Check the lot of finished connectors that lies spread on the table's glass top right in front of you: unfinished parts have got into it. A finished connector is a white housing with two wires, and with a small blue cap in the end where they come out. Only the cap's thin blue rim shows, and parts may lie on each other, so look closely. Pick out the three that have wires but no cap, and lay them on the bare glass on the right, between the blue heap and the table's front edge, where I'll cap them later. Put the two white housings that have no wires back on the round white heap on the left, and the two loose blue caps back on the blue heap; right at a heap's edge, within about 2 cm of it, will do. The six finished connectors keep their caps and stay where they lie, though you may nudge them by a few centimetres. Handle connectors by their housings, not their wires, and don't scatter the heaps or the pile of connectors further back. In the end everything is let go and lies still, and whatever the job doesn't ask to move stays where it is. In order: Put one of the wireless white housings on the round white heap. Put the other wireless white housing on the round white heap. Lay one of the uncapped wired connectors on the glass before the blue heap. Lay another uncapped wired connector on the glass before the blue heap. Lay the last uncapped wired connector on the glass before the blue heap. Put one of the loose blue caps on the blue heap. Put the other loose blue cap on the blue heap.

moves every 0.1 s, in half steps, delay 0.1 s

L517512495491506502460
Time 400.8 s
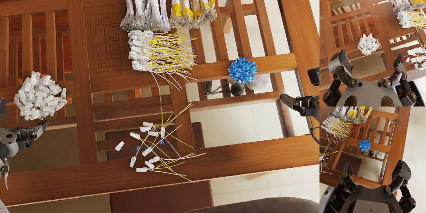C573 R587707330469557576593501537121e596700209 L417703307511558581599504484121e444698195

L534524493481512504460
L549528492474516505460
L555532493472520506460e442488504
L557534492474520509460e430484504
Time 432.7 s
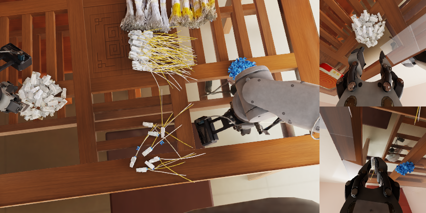C573 R550735310499600500470499595010e611636273 L409714318511597519582502443040e393640230

R535522501500490500491
R541526500498492498491
R528518502
R518518502
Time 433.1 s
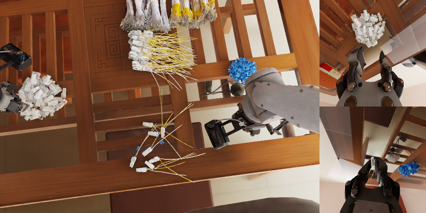C573 R556739310499600500464499593010e614638271 L409714318511597519582502443040e393640230

R512520501
R510520500500500500491
R508516500
R508516500e495492505
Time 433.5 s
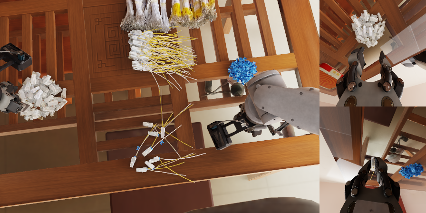C573 R557742310499600501463499593010e614639270 L409714318511597519582502443040e393640230

R510516502e492490507
R509512504
R505510503500498500491
R504506501500498500514
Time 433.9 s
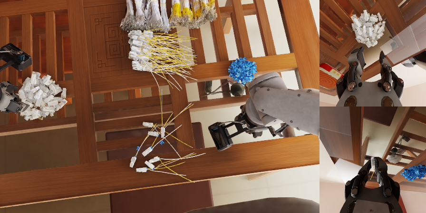C573 R558745310498600500463499593010e613638271 L409714318511597519582502443040e393640230

R504504501500500498509
R502502500500500500506
hold
hold
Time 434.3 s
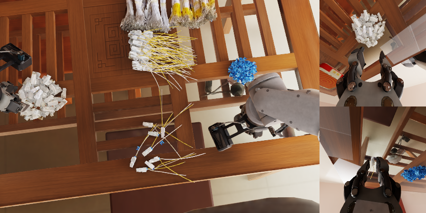C573 R558745311498600501463499593018e613639271 L409714318511597519582502443040e393640230

hold
hold
hold
hold
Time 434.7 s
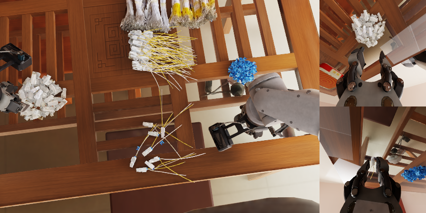C573 R559745310498600500463499593018e614639271 L409714318511597519582502443040e393640230

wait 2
R498478500
R496456501
R479442504502504500500
R465440503502506500500
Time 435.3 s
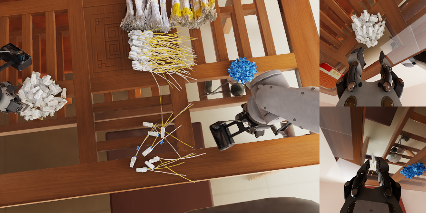C573 R558740310499600500464500593018e614637271 L409714318511597519582502443040e393640230

R442460502502508500500
R427480505502512500500
R424494500500514500500
R424500500500514500500
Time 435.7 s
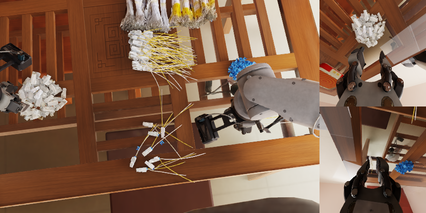C573 R548733311498600501473499596018e608634274 L409714318511597519582502443040e393640230

R424504500500512500500
R422504500500512500500
R423504498500514500500
R423504498500514500500
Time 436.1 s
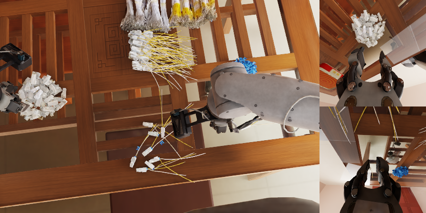C573 R533734311498600501484499599018e597636279 L409714318511597519582502443040e393640230

R423504498500514500500e438528511
R423502498500514500500e439530510
R422504494498514500500
R421504496500514500500
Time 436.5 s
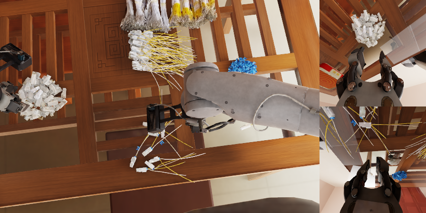C573 R519734312499600501495499600018e585640281 L409714318511597519582502443040e393640230

R421504496500514500500
R423504496500514500500
R452502496500508500500
R458504495500504500500
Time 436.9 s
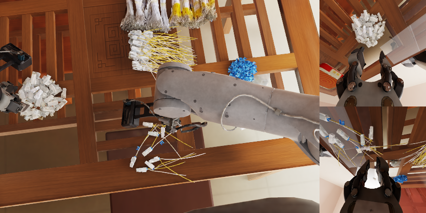C573 R505735312499600501506499600018e572643281 L409714318511597519582502443040e393640230

R458506497500506500500
R452506494498506500500
R468504495
R474506497
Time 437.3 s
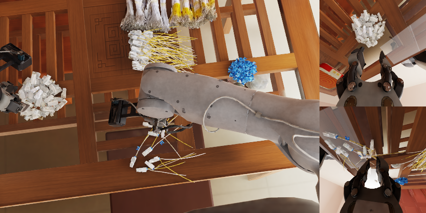C573 R498736312499600501510499599018e565645280 L409714318511597519582502443040e393640230

R478506497e474494497
R478506495e474492497
R484502501
R484502499502500500500
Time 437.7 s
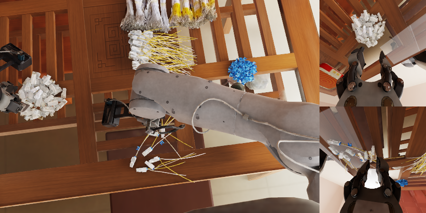C573 R494738312499600501510499599018e560645279 L409714318511597519582502443040e393640230

R484504497
R484506497
R484506497
R490502498
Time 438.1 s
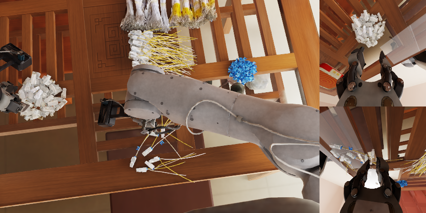C573 R491738312499600501511499599018e557645279 L409714318511597519582502443040e393640230

R495500497
hold
hold
R498516498
R498532500500502500500
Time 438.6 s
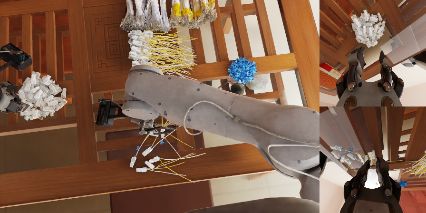C573 R490739312499600501511499599018e556646278 L409714318511597519582502443040e393640230

R498536498
R499530496
R499518496
R498508498
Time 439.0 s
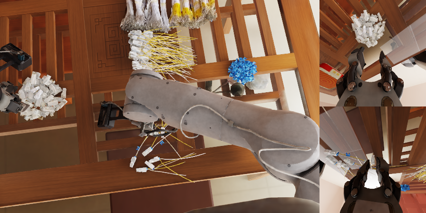C573 R490745312499600501512499599018e554649277 L409714318511597519582502443040e393640230

R498502500500498500482
R498502498500498500482
R498502498500500500491
R498502498500500500491
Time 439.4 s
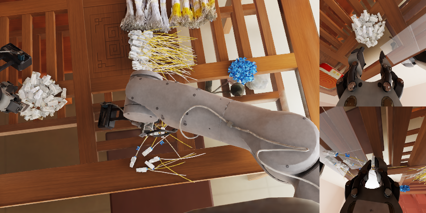C573 R490745312499600501511499599009e554649277 L409714318511597519582502443040e393640230

R498500498500500500491
R500486498
R500472498
R501460504
R501454506
R501470504
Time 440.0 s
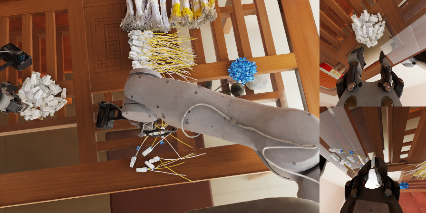C573 R490740311499600501511499599009e555647278 L409714318511597519582502443040e393640230

R501488504
R503498503
R502498502
R502498502
R502498502
R502498502
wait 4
R519488498
R536478495500498500491
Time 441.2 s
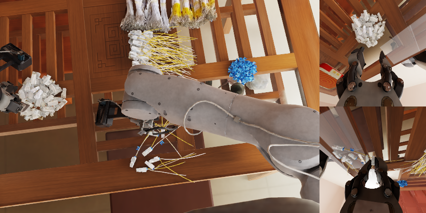C573 R491737311499600501511499599009e558645279 L409714318511597519582502443040e393640230

R555478493500492500491
R565482491500488500491
R571492493500484500491
R571498491500482500491
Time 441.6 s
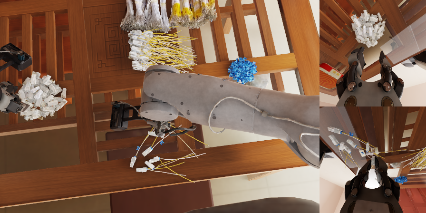C573 R501733309498600501505499600009e569641281 L409714318511597519582502443040e393640230

R572502489500482500491
R572504489500480500491
R572504489500480498491
R572504489500482498491
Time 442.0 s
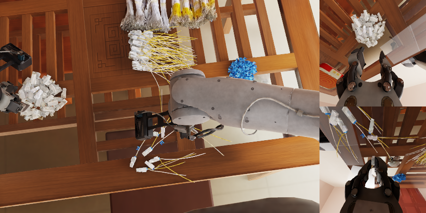C573 R515734307498600501491499600009e583638282 L409714318511597519582502443040e393640230

R570504488498482500491
R572504489498482500491
R572502489500482500491
R570502486500480500491e568504478
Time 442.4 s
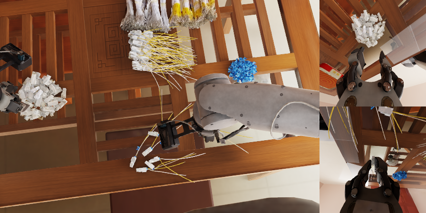C573 R529734305499600501477499597009e595635279 L409714318511597519582502443040e393640230

R570504486500480500491e567508473
R568506486498482502491
R571506484498482502491
R570506486500484500491
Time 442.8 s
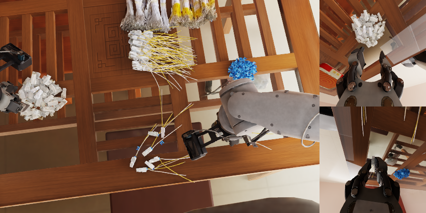C573 R543735303498600501462499593009e607636275 L409714318511597519582502443040e393640230

R543504491500490500491
R532514493498492500491
R530522492498492500491
R533526489498494500491
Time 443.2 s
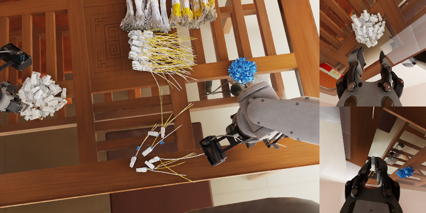C573 R552736302498600501455499589009e615635270 L409714318511597519582502443040e393640230

R522518490
R512518492
R507520495498496500491
R507520495
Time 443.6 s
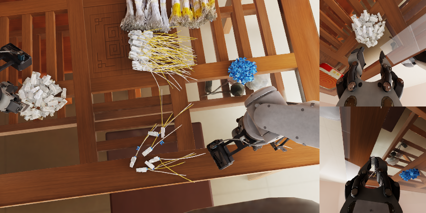C573 R555740301498600500452499588009e617637269 L409714318511597519582502443040e393640230

R505518495e492494507
R503516497e490490508
R504514501
R502514500
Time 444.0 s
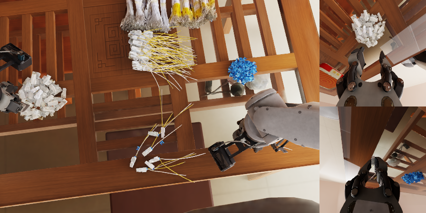C573 R557743300498600500452499588009e616637269 L409714318511597519582502443040e393640230

R503512497
R501508496500498500514
R498504498500500500507
R498502498
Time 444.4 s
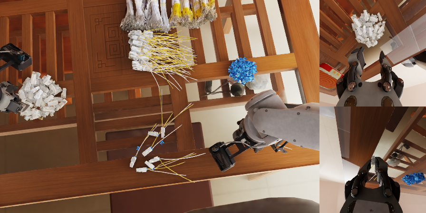C573 R557745300498600500452499587014e616637269 L409714318511597519582502443040e393640230

hold
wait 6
R498480500
R496458499
R481444504502490500500
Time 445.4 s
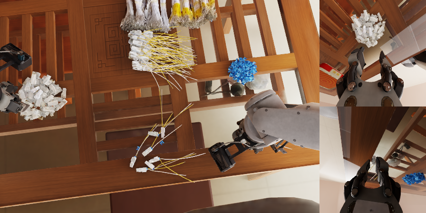C573 R557743300499600499452500588016e616636270 L409714318511597519582502443040e393640230

R468440507502480500500
R447460507502470502500
R437480509502464502500
R433494506500460500500e440484534
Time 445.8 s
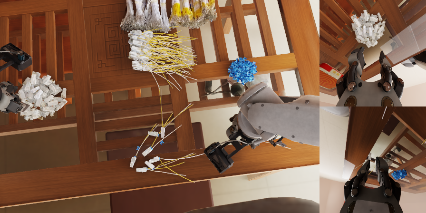C573 R549734301499600500438499579016e613632272 L409714318511597519582502443040e393640230

R433500506500460500500e434482533
R437500509502460498500
R437502507500462500500
R434502504500462500500
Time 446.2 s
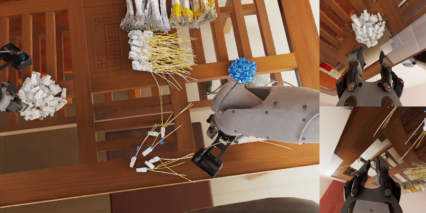C573 R537734302499600499418499558016e601630278 L409714318511597519582502443040e393640230

R434502504500462500500e422470522
R437502507500460498500e419468518
R440500512502460498500
R437502507502460500500
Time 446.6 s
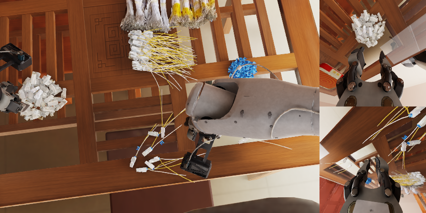C573 R524735302499600498405499532016e587627281 L409714318511597519582502443040e393640230

R436502505500462500500
R440506504500468500500e412472500
R447506507502478498500e417470495
R463504511503482497500
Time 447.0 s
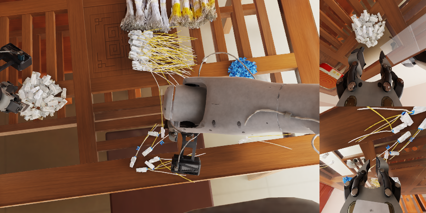C573 R511736303498600497400498509016e573625282 L409714318511597519582502443040e393640230

R472502506502488500500
R479504504e459484491
R482506500500498500500e455482490
R485502505
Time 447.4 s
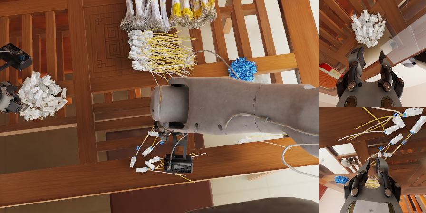C573 R506737303498600498400498502016e563622281 L409714318511597519582502443040e393640230

R485502505500496498500
R485504501
R487506501e473492492
R488506499e471490492
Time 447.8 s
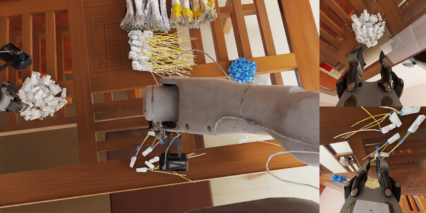C573 R503738304499600498400499500016e558622280 L409714318511597519582502443040e393640230

R491502504502496498500
R493500503
hold
hold
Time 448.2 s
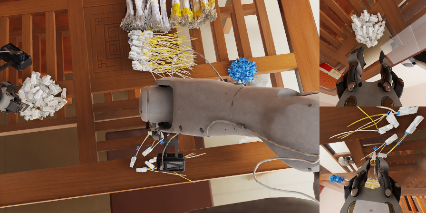C573 R501739304500600498400500499016e554621279 L409714318511597519582502443040e393640230

hold
R498514500
R498530502
R500534498
R500530498
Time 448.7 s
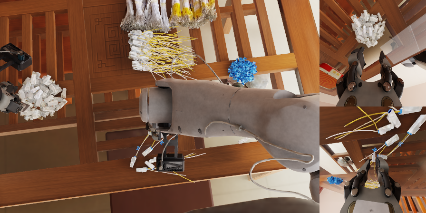C573 R501742305500600499400499499016e553624279 L409714318511597519582502443040e393640230

R500518500
R500510500
R500504500500500500483
R500502500500500500483
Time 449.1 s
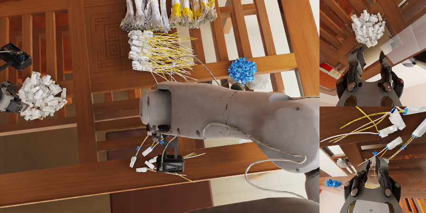C573 R501745304500600498400500499013e553626279 L409714318511597519582502443040e393640230

R500500500500500500491
R500500500500500500491
R500500500500500500491
R500486500
R500472500
R500460500
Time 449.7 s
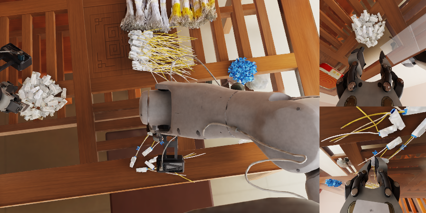C573 R501744304500600498400500498010e553625279 L409714318511597519582502443040e393640230

R502454502
R502470502
R500488502
hold
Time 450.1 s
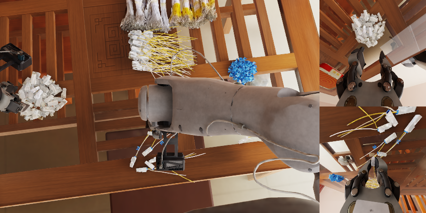C573 R501737305500600499400500498010e554620279 L409714318511597519582502443040e393640230

hold
R518490502500504500491
R536478506500506500491
R554476516500516500491
R563480520500524500491
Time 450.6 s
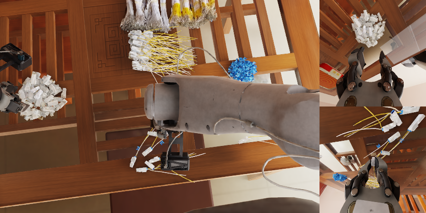C573 R505735305500600498400500502010e558618279 L409714318511597519582502443040e393640230

R566490518500532500491e542474503
R564498516500536500491e537478500
R566500516502536500491
R562502515500538500491
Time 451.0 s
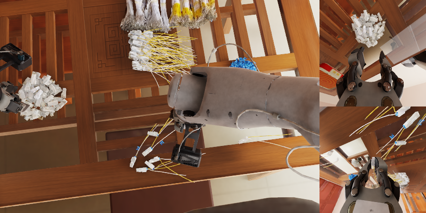C573 R517734308499600499403499525009e566614280 L409714318511597519582502443040e393640230

R562502515500538500491
R560502515500538500491e531486498
R561502513500538500491e528484496
R564502518500538498491
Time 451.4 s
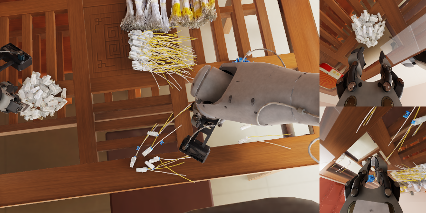C573 R529734311498600499414499551009e574612280 L409714318511597519582502443040e393640230

R562502515500538500491
R562502515500538500491
R563504513500538500491
R562506515500538500491
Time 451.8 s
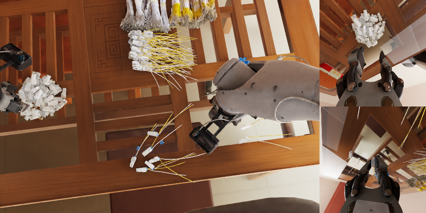C573 R541735314498600499431499572009e581612280 L409714318511597519582502443040e393640230

R553516511500530500491
R541522511502522500491
R533524507500518500491
R523516505500512500491
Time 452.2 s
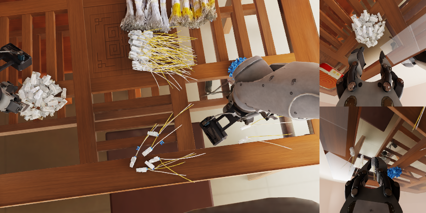C573 R550738317498600500446499584009e586613279 L409714318511597519582502443040e393640230

R514516503500506500491
R508518502
R508518502500504500491
R506516501
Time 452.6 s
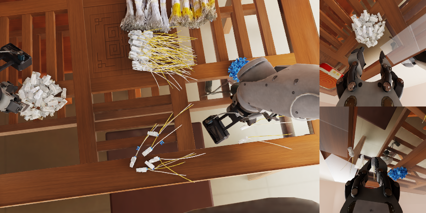C573 R553741317498600500450499586009e587616280 L409714318511597519582502443040e393640230

R506514501
R506514501
R506514501
R504512501
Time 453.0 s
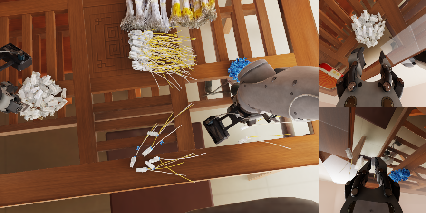C573 R554744317498600500451499587009e587618280 L409714318511597519582502443040e393640230

R502506500500502500514
R502502500500502500513
R502500502500502500510
hold
